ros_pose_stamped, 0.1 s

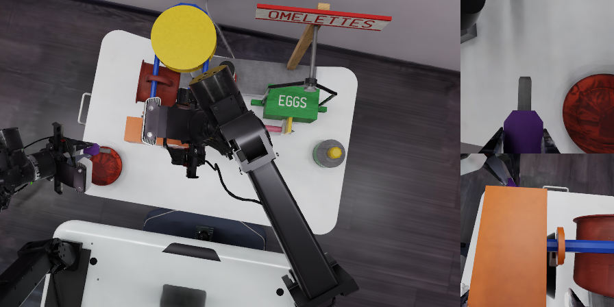R 323 58 314, -6 68 -73, 100 9 0, 61. L 258 278 137, 39 -50 -77, -87 8 -49, 27. Camera 262 -67 999, 5 1 -100, 16 -99 0
right_pose: {position: {x: 0.3230, y: 0.0585, z: 0.3140}, orientation: {x: -0.629, y: -0.687, z: -0.246, w: 0.268}}
right_gripper: {position: 0.0607}
left_pose: {position: {x: 0.2585, y: 0.2777, z: 0.1374}, orientation: {x: 0.588, y: -0.735, z: 0.339, w: 0.004}}
left_gripper: {position: 0.0274}

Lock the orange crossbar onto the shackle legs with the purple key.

right_pose: {position: {x: 0.3148, y: 0.0458, z: 0.3366}, orientation: {x: -0.627, y: -0.675, z: -0.257, w: 0.291}}
right_gripper: {position: 0.0597}
left_pose: {position: {x: 0.2352, y: 0.2923, z: 0.0769}, orientation: {x: 0.601, y: -0.735, z: 0.254, w: 0.183}}
left_gripper: {position: 0.0000}
